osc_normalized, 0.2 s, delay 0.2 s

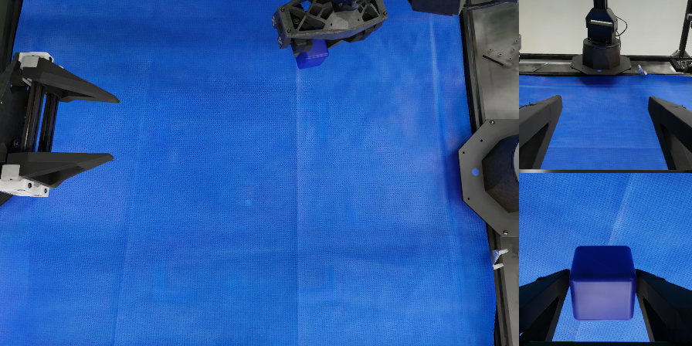R 185 -101 129, 8 17 -98, 31 -94 -13, 41. L -3 150 272, -1 -100 5, -100 1 2, 56. Camera -138 -4 677, 21 -3 -98, 1 -100 4

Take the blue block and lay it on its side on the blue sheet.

[-0.266, 0.150, 0.123, 0.242, 0.079, -0.095, 0.14, 0.006, -0.108, -0.120, -0.044, -0.015, 0.004, -1.00]
